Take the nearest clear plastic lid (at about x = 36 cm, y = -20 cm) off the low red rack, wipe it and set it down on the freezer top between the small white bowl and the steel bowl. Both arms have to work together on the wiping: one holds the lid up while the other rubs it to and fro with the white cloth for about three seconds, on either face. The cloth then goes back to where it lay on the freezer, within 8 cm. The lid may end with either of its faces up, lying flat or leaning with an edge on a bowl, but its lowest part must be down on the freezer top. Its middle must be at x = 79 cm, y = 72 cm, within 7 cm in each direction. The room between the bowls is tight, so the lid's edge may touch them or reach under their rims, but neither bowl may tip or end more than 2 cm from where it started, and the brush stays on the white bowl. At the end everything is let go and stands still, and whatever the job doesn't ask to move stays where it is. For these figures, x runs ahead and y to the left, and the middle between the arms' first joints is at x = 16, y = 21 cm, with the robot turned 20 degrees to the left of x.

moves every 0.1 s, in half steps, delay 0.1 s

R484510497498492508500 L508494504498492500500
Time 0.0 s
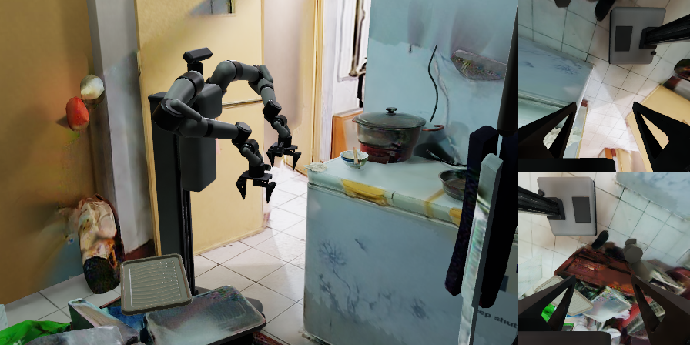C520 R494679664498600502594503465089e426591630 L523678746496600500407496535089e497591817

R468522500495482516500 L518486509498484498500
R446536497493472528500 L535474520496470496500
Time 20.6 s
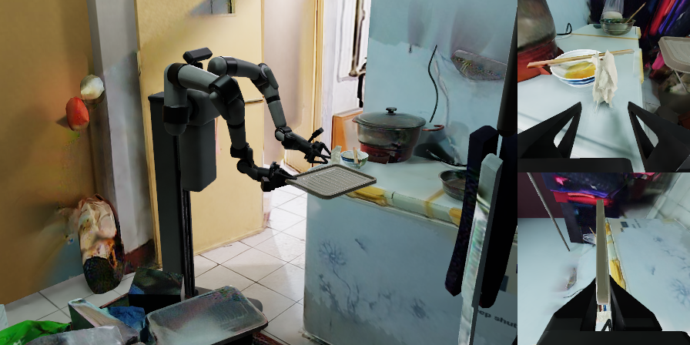C520 R532665678597510477490599503014e468577658 L578675762584537460457501410072e501589808

L531518484500500502494
L525516483
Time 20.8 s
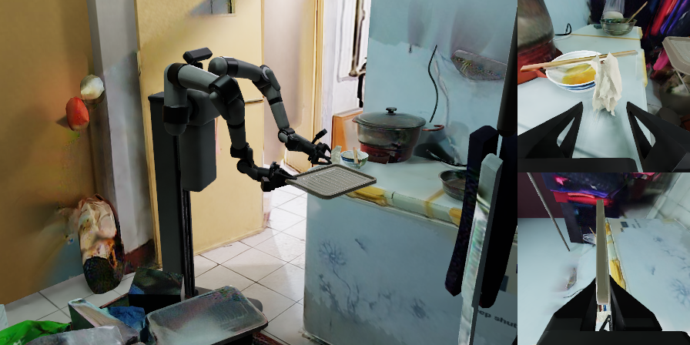C520 R532665678597510477490599503014e468577658 L582676761584537460457501410068e503591806

L513512489500500502460
L504506494500500502460
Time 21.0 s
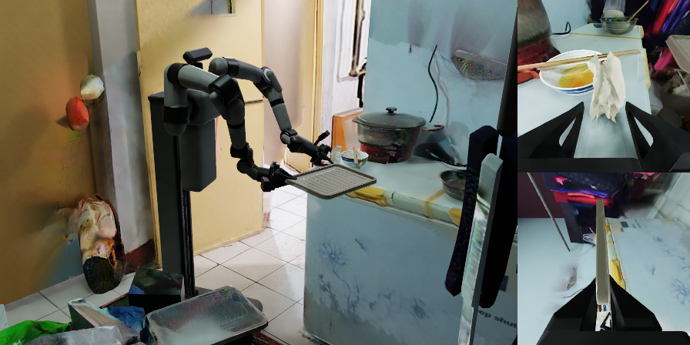C520 R532665678597510477490599503014e468577658 L583677759584537460457501410052e504592805

L500502500500500502460
L500502500500500502469
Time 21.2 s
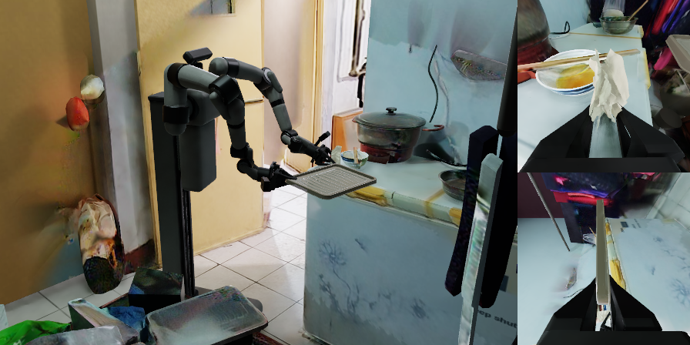C520 R532665678597510477490599503014e468577658 L583677759584537460457501410025e504592805

L502500500500500502477
L502500500498500502477
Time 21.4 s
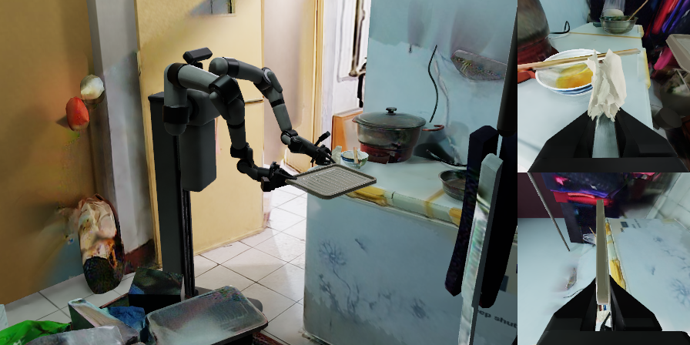C520 R532665678597510477490599503014e468577658 L583677759584538460457500410024e504592805

L500500502500500500477
hold
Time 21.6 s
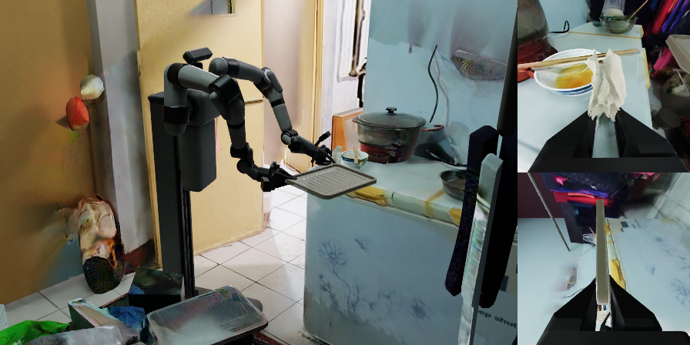C520 R532665678597510477490599503014e468577658 L583677759583538460457500410024e504592805

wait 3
L494484496500502500490
L486466491502506502490
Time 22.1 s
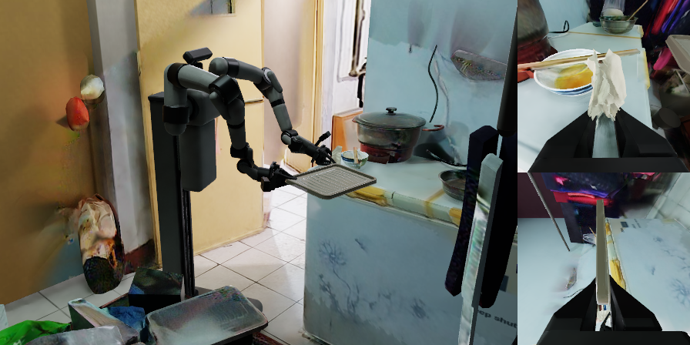C520 R532665678597510477490599503014e468577658 L583677759583538460456500410024e504591805

L475438481504512504490
L473416477504514502490
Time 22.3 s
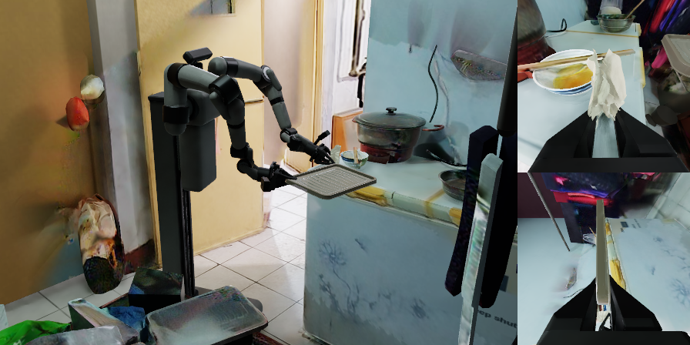C520 R532665678597510477490599503014e468577658 L580673757581541458454500411024e501587807

L476404455508528506490
L479406437513538511490
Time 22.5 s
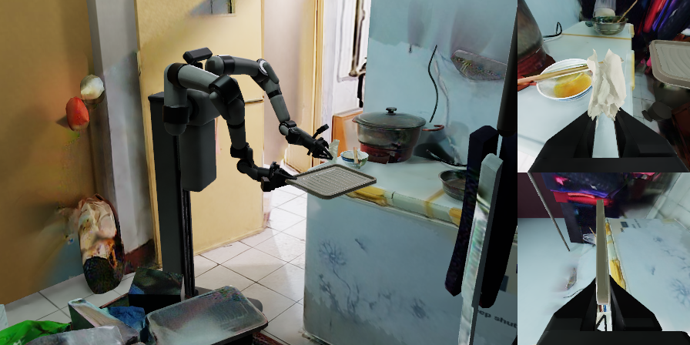C520 R532665678597510477490599503014e468577658 L577666754575545452446501416024e498580808

L486406421515544511490
L486414411517548513490
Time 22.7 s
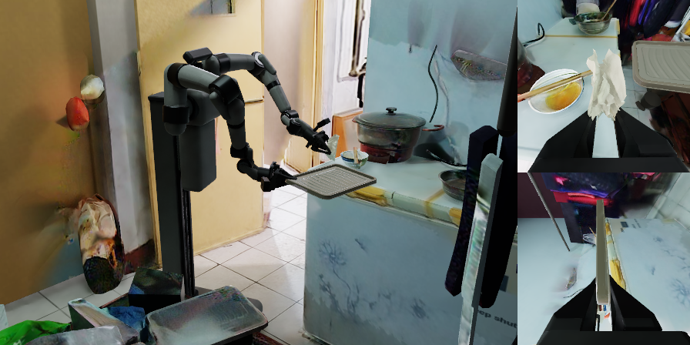C520 R532665678597510477490599503014e468577658 L575658747565552445434503425024e494573808

L491442393517548513490
L498462374515546511490
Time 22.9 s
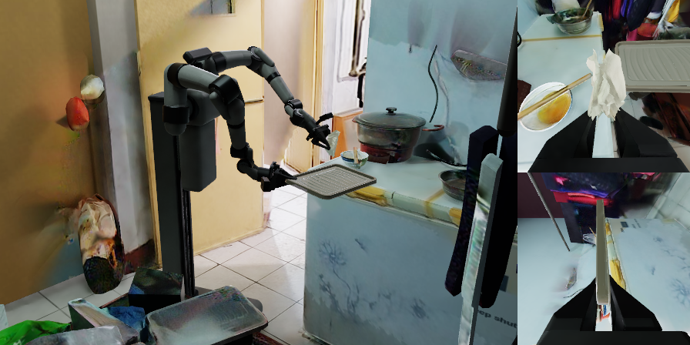C520 R532665678597510477490599503014e468577658 L574651738553559439423503436024e494569805

L499490366515544513490
L495508370515542513490
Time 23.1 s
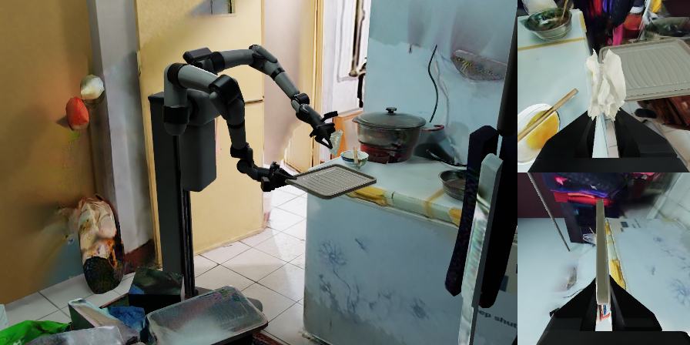C520 R532665678597510477490599503014e468577658 L574650726540565435414502449024e498568799

L499512370513540513490e556524423
L495520370513538515490e554532417
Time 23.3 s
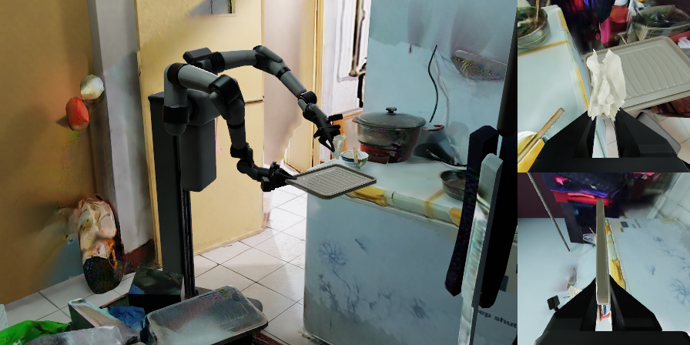C520 R532665678597510477490599503014e468577658 L575650713529569434408501461024e503569791

L492536389509528512490
L491548405508520508490
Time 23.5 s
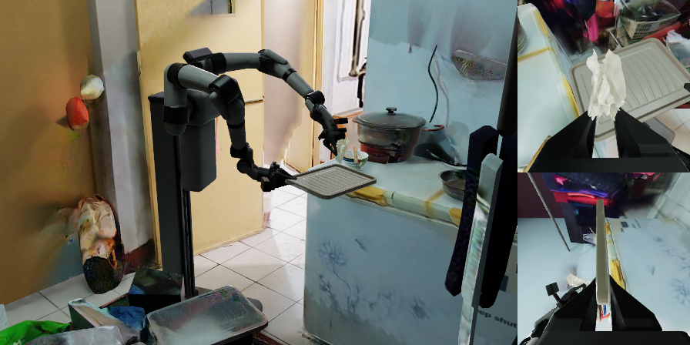C520 R532665678597510477490599503014e468577658 L576651702520572433405499470024e508572783

L491554431506512504490
L493550446502506502490
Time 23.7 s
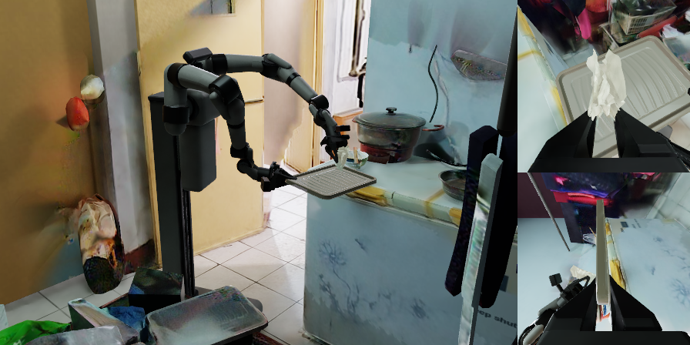C520 R532665678597510477490599503014e468577658 L575657695516574435403498474024e510576778

L494542470
L497536488
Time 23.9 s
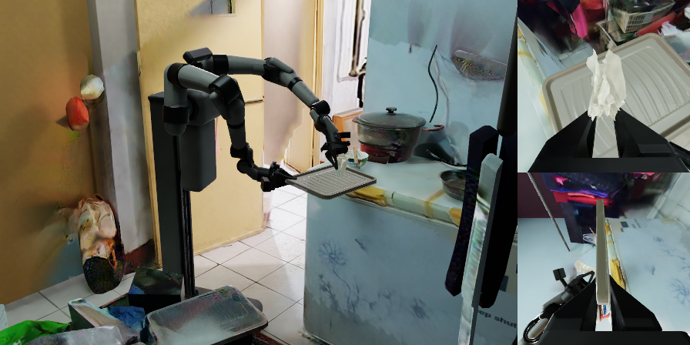C520 R532666678597510477490599503014e468577658 L574661692514574435403496475024e512579775

L500520498
L502510500
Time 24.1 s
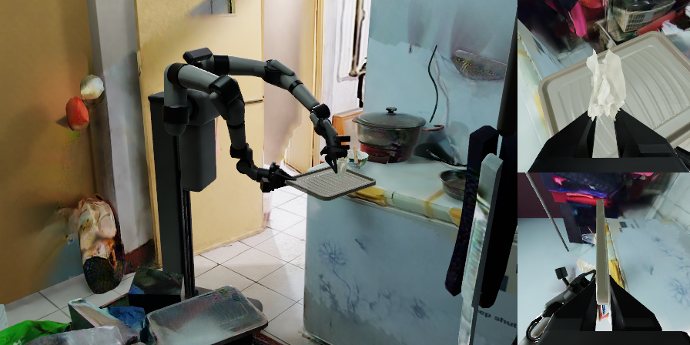C520 R531667678597512477489599503014e468577658 L574663691514574434403496475024e512580774

R504494500 L502504500
R504496500 L500504500
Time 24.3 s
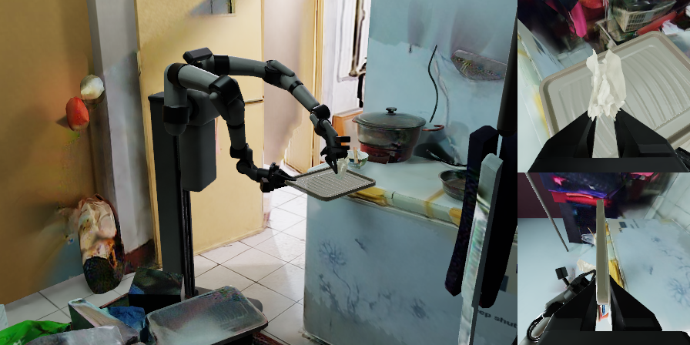C520 R531667678597512477489599503014e468578658 L574663692514574434403496475024e513580774

R504496500 L498504498
R504496500 L498504498
R502496500 L498504498
R502496500 L498504498
